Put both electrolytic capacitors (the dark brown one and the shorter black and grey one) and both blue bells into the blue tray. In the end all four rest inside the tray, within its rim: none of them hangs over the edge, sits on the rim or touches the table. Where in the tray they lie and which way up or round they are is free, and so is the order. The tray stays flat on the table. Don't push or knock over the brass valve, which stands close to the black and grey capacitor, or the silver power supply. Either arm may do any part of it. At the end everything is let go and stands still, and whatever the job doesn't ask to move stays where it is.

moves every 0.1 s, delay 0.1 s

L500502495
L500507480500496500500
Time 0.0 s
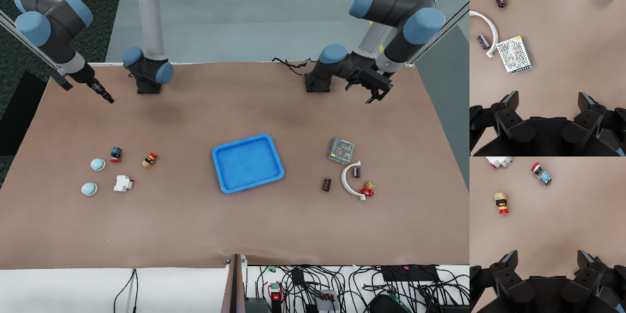C570 R360659374501600500426501567085 L622658371499600500427500568085

L501516458500492500500
L505529432500487500500
L512546407500483500500
L522565388501479500500
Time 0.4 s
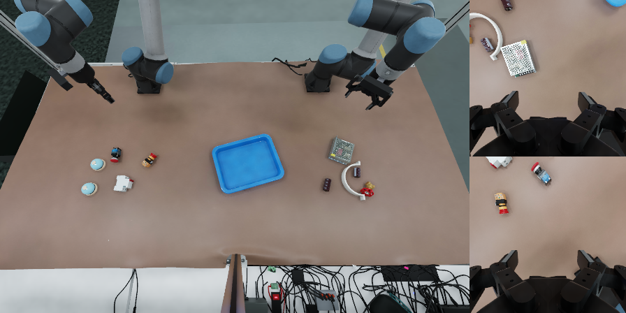C570 R360659374501600500426501567085 L622661363499600499423500564085

L521556409501483500500
L532572403501481500500
L544587403501479499500
L538573424500483499500
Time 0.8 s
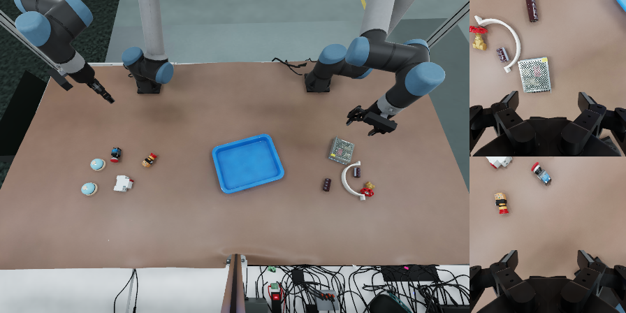C570 R360659374501600500426501567085 L627675339499600500414500551085

L549587423500482499500
L556596428500482500500
L546578445500485500500
L550583451501485500500
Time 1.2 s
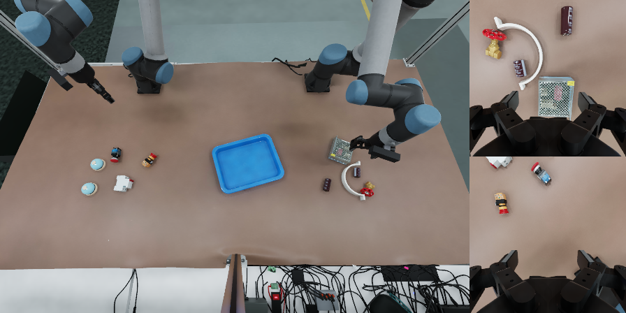C570 R360659374501600500426501567085 L637695319500600499407500538085

L547577461501487500500
L540565470501489500500
L529547480501492500500
L519530489500495500500
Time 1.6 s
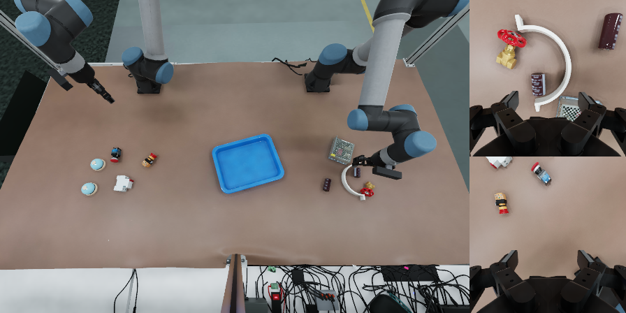C570 R360659374501600500426501567085 L648713309500600500404500528085

L510517495
L506509498
L503506500
L502504501
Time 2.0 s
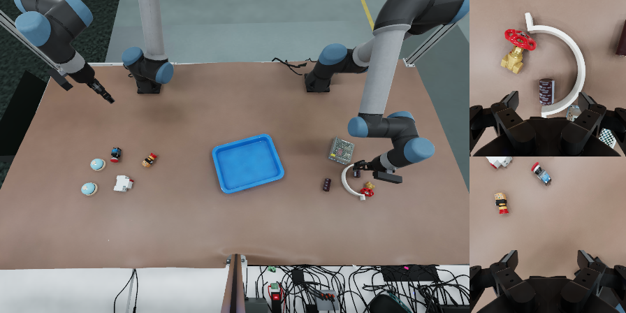C570 R360659374501600500426501567085 L652718306500600499403500525085

L501503501
L501502501
hold
hold
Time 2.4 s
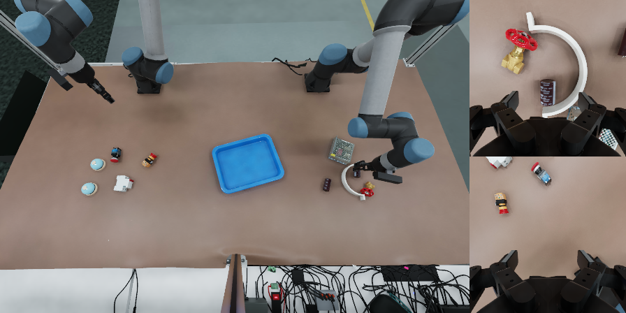C570 R360659374501600500426501567085 L652719306500600499403500524085

hold
R498500497
R493500487
R485501471
R475504452
R464508433
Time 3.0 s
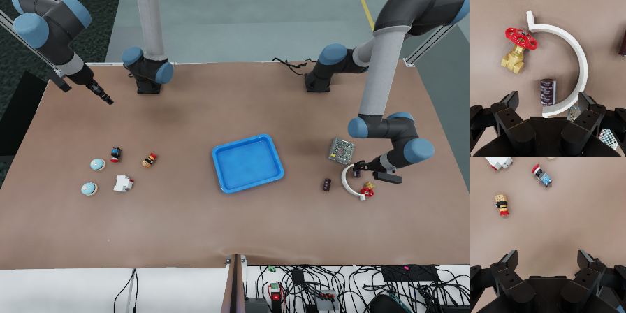C570 R359659371501600500426501567085 L652719307500600500403500524085

R454516415
R444526399
R436538387
R449533410
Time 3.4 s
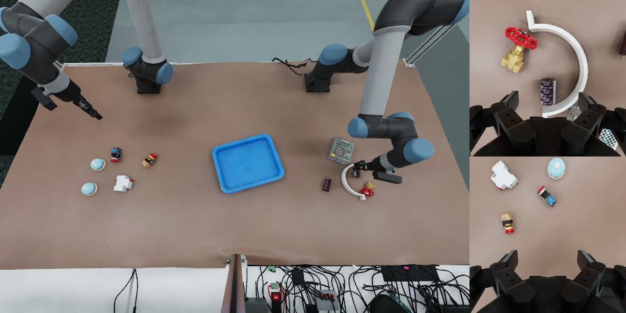C570 R349662353501600500426501567085 L652719307500600500403500524085

R445545406
R441557404
R453548424
R448562418
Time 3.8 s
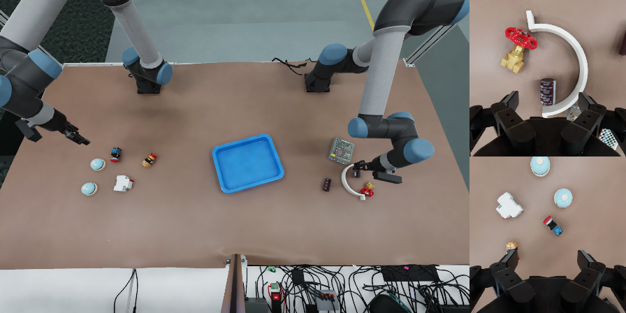C570 R336672329501600500426501567085 L652719307500600500403500524085

R445574416
R456562434
R453573431
R454580434
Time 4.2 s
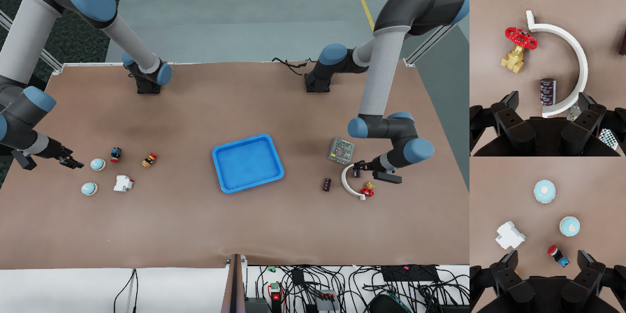C570 R324687311501600500426501567085 L652719307500600500403500524085

R454587435500500501500
R457587441
R463579452
R472561465
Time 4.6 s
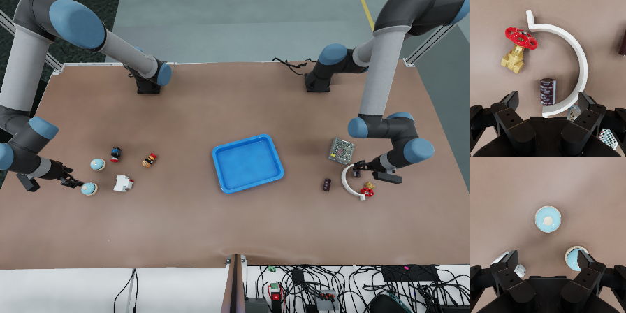C570 R313706295501600500426501567085 L652719307500600500403500524085

R482541478
R489525487
R494513494
R497507497
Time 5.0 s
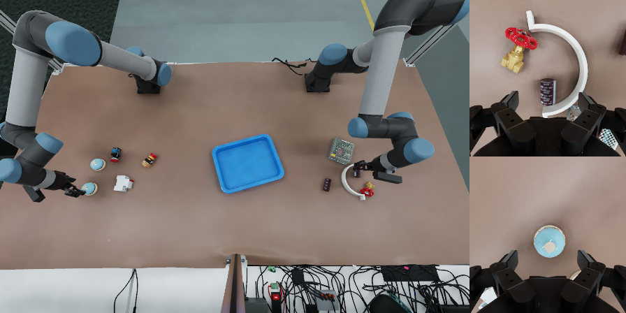C570 R308717289500600500426500567085 L652719307500600500403500524085

R498504499
R498502499
R499502500
hold
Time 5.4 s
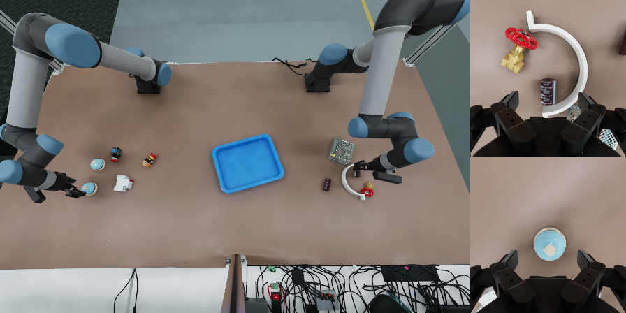C570 R308719288500600500426500567085 L652719307500600500403500524085

hold
hold
hold
R500505501 L500505501500500500463
R500511502 L501510502500500500463
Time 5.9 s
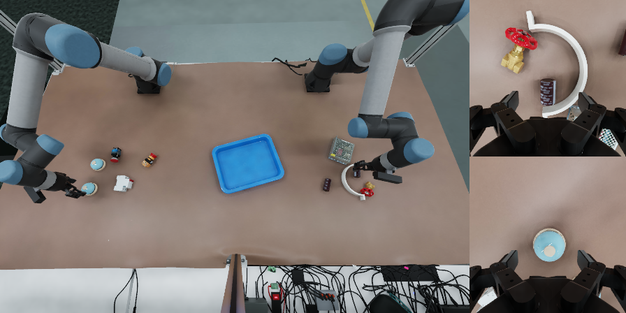C570 R307719288500600500426500567085 L652719307500600500403500524085

R500515503 L501514502500500500463
R500517504 L502516503
R500518504 L502517502501500500478
R501518503 L501517502501500500492
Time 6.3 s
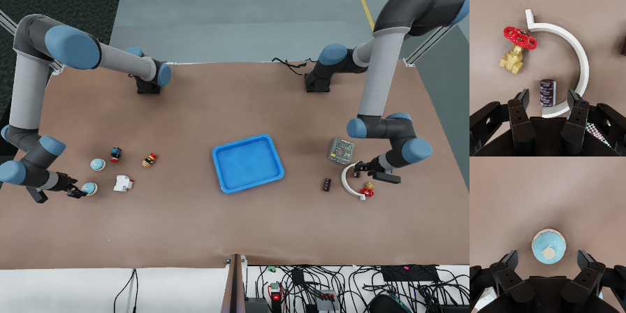C570 R307722288500600500426500567085 L652721307500600499403500524052

R501517503 L501517502
R501516502 L501516502
R501514502 L501515502
R501513502 L501514502
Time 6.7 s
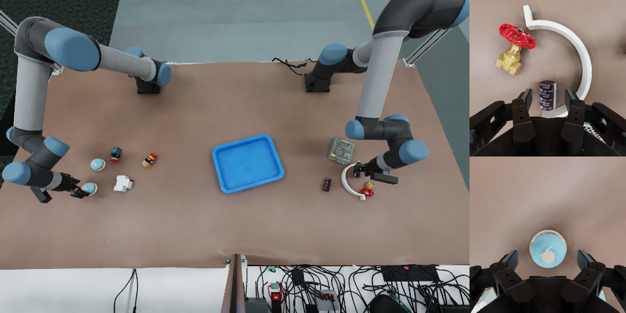C570 R307725289500600500426500567085 L652724307500600499403500524048

R501511502 L501513502
R501510502 L501512501
R501509501 L501511501
R501509501 L501511501
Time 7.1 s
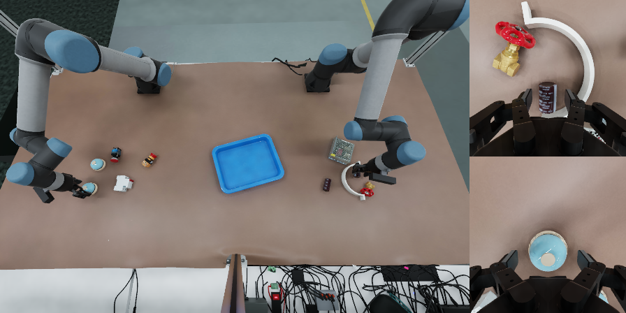C570 R307728289500600500426500567085 L652726307500600499403500524048

R501508501 L501510502
R501508501 L501510502
R501507501 L501509502
R501507501 L501509502
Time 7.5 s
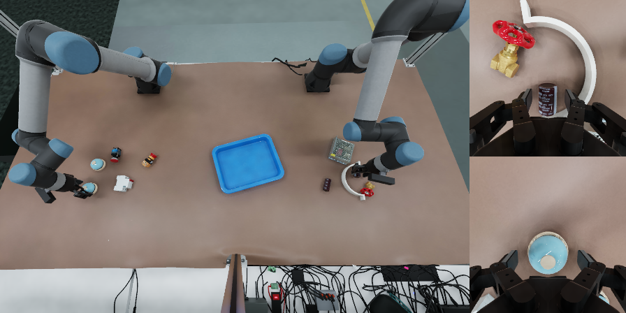C570 R307730289500600500426500567085 L652728307500600499403500524048

R501506501 L501508502
R501506501 L501508501
R501506502 L501508501
R501506502 L501508501
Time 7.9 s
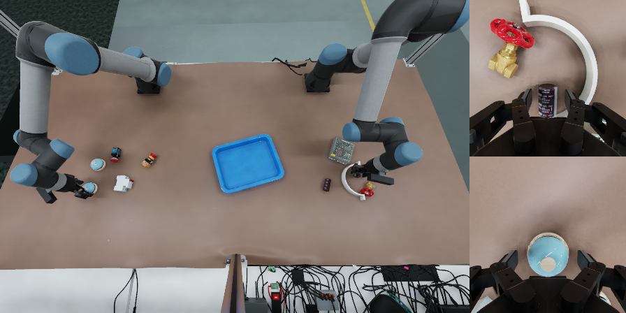C570 R307731289500600500426500567085 L652729307500600499403500524048

R501505502 L501508502
R501505501 L501507502
R501505501 L501507502
R501505501 L501507502
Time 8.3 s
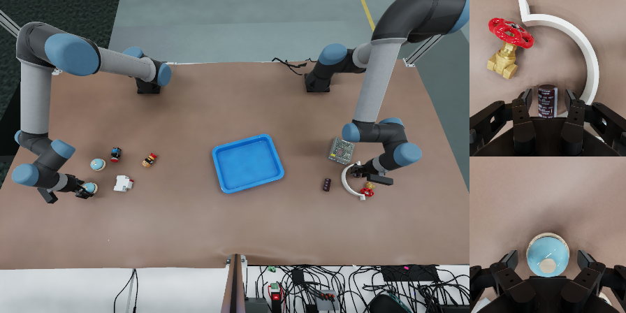C570 R307732289500600500426500567085 L652730307500600499403500524048

R501506501 L501508502
R501505501 L501507501
R501504501 L501506501
R501503501 L501506501
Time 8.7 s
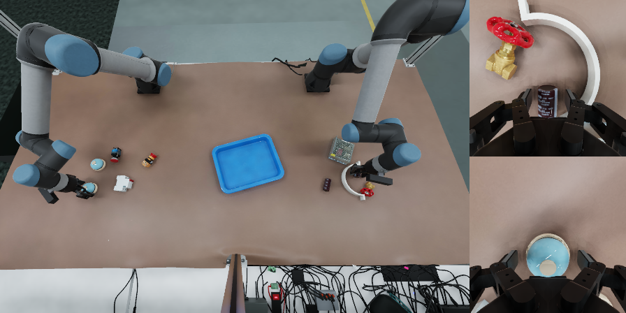C570 R307733289500600500426500567085 L652730307500600499403500524048

R501502501 L501505502
R501502501 L501504501
L501504501
L501503501
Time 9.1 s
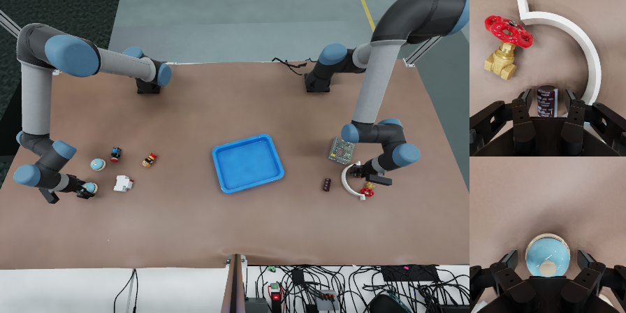C570 R307733289500600500426500567085 L652731307500600500403500524048

L501502501
hold
hold
hold
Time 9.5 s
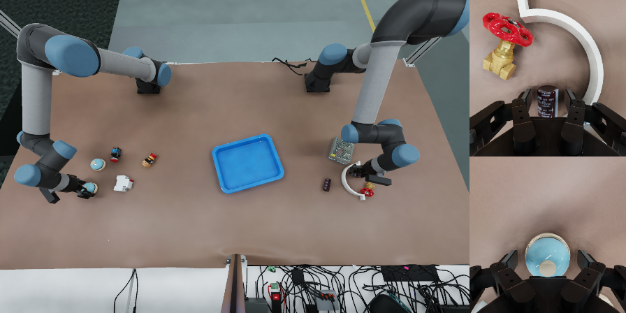C570 R307734289500600500426500567085 L652732307500600500403500524048

R500499500500500500460 L500499500500500500460
R500499500500500500460 L500498500500500500460
R500498500500500500460 L500498500500500500460
R500498500500500500460
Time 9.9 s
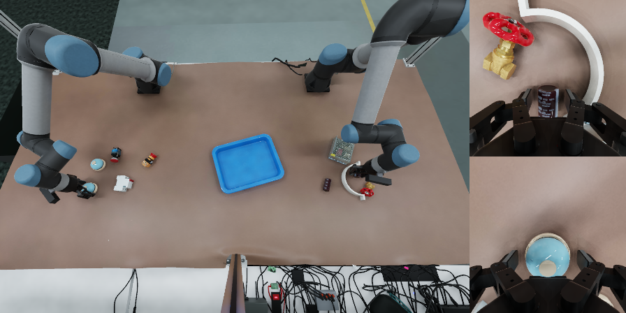C570 R307734289500600500426500567076 L652732307500600500403500524040

R500498500500500500460 L500498500500500500467
R500498500500500500460 L500498499500500500471
R500498500500500500460 L500498499500500500471
R500498500500500500460 L500498499500500500471
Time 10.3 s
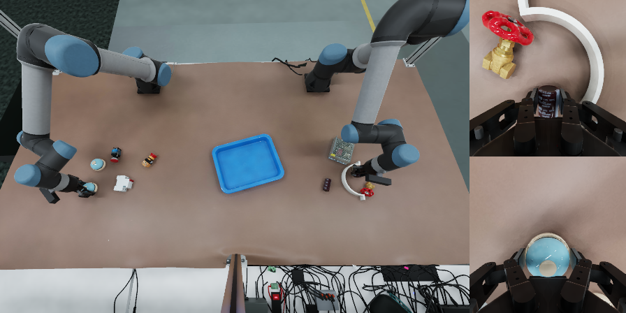C570 R307734289500600500426500567061 L652732308500600501403500524029

R500492500 L500492499
R500486499 L500486499
R499481499 L500481499
R499477499 L500477499
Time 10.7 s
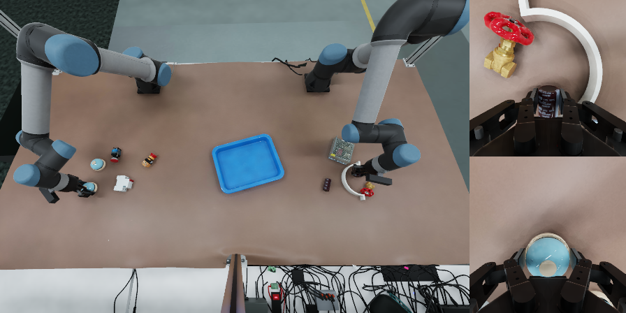C570 R308732290500600501426500567061 L652731308500600501403500524029

R499475498 L500476499
R499477498 L500478499
R499476498 L500478499
R499476499 L500477499
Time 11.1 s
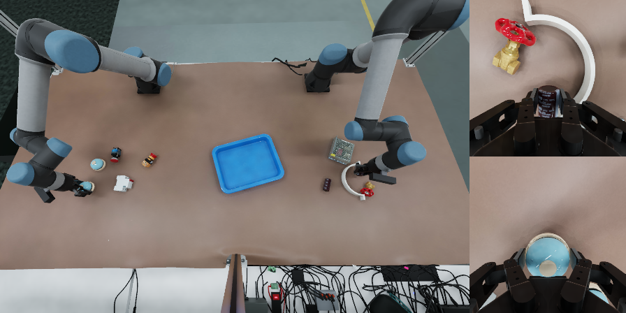C570 R308727290501600501426500567061 L652725308500600501403500524029

R499475499 L500476499
R499474499 L500475499
R499474499 L500475499
R499475499 L500477499
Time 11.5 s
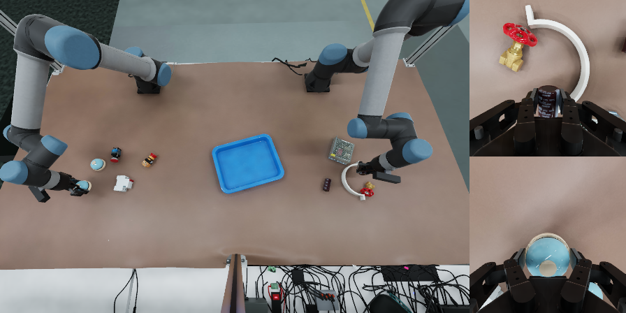C570 R308722290501600501426500567061 L652720308500600501403500524029

R499481498 L500483499
R499487498 L500488499
R499492498 L500493499
R499495499 L500496499
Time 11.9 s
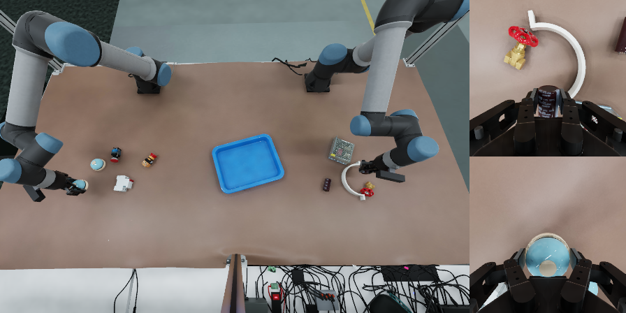C570 R308718290501600501426500567061 L652715308500600501403500524029

R499497499 L500498499
R499497499
hold
hold
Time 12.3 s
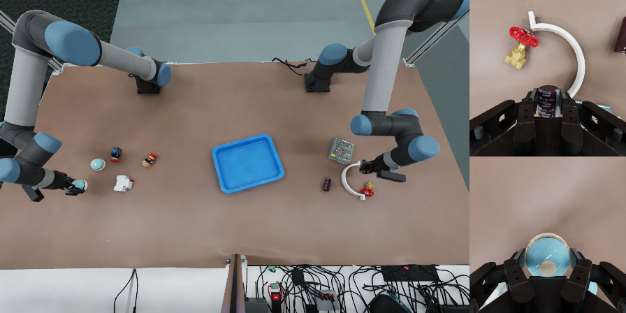C570 R308717289500600500426500567061 L652715307500600501403500524029

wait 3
L494501498
L478501496499499500490
L454502492500497500490
L423502490500496500490
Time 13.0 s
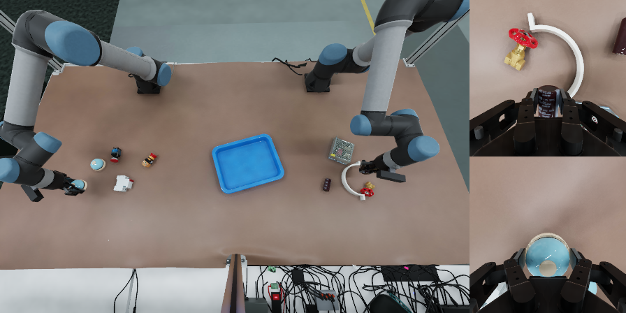C570 R307716289500600500426500567061 L651714307500600500403500524029

L392504491500495500490
L364505495500494500490
L387505498500495500490
L372506507500494500490
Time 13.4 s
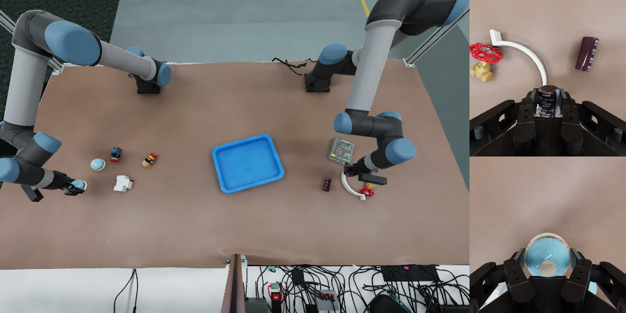C570 R307716289500600500426500567061 L628714304500600500402500520029

L359507517501493500490
L386506517501495500490
L370507528501494500490
L360508540501494500490
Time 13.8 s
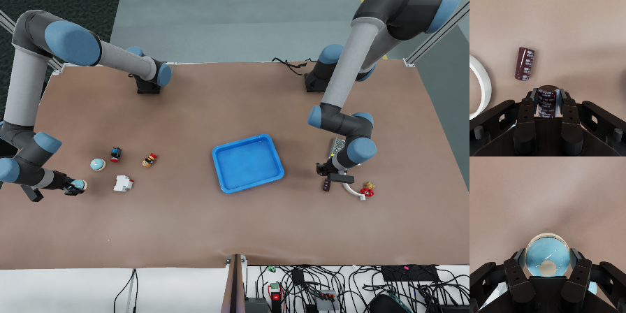C570 R307716289500600500426500567061 L598715306500600499401500515029

L387507535501495499490
L378507546501494499490
L378508555501494499490
L405507546501495499490
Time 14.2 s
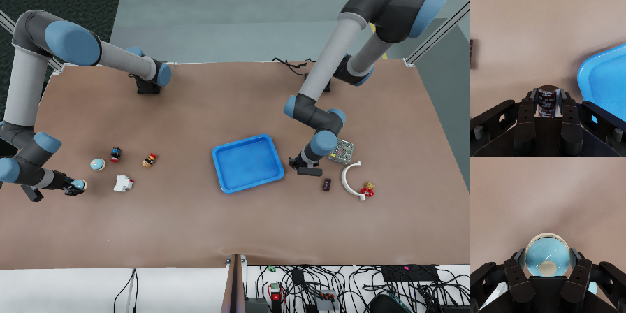C570 R307716289500600500426500567061 L568715314500600499401500510029

L404507552501495500490
L412506553501495500490
L420506552500496500490
L436505544500497499490
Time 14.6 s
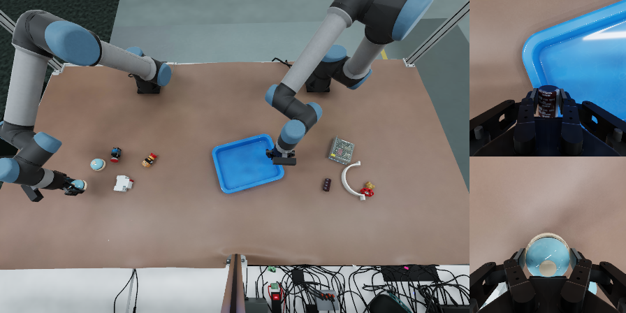C570 R307716289500600500426500567061 L545716326500600500400500506029

L456505531
L475505520
L487505512
L494505507
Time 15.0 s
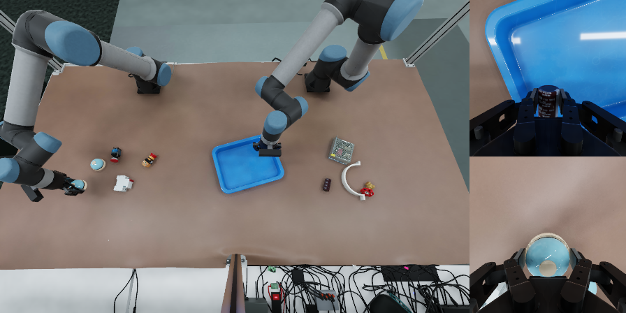C570 R307716289500600500426500567061 L532716334500600499400500504029

L497504504
L499504503
L500504502
L500503501
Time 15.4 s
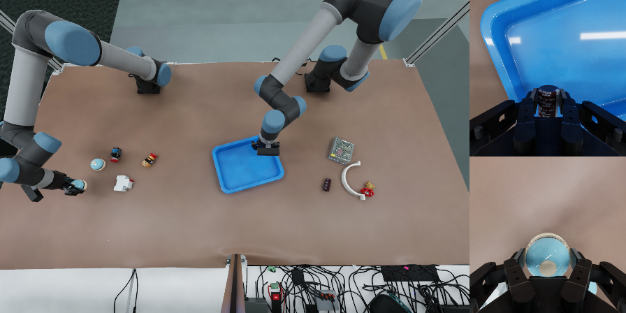C570 R307716289500600500426500567061 L531717335500600499400500504029

L501502501
hold
hold
hold
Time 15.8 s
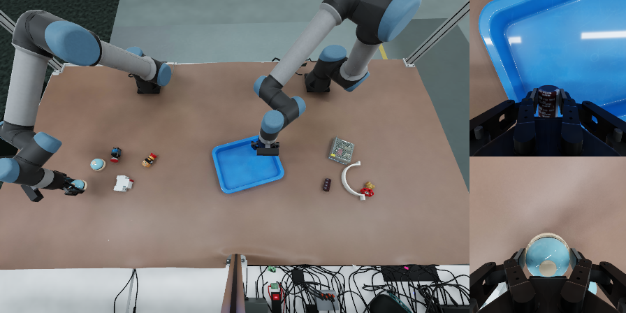C570 R307716289500600500426500567061 L531717335501600500400501504029

hold
R508501497
R531501490
R567501480
R611502471
R599501474
R634501473500498500490
